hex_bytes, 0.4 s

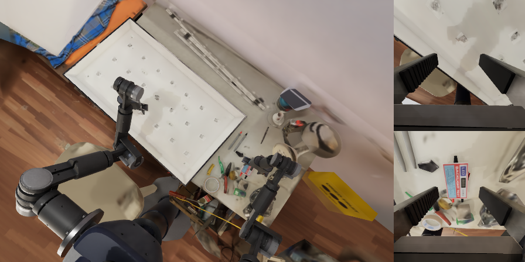R 282 1244 33, -6 100 -7, 84 1 -54, 75. L -317 1177 313, -6 100 -8, 100 7 6, 74. Camera 1317, 0 98 18, 100 0 0

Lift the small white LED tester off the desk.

8187C08127E98027A8000800800800800800800029
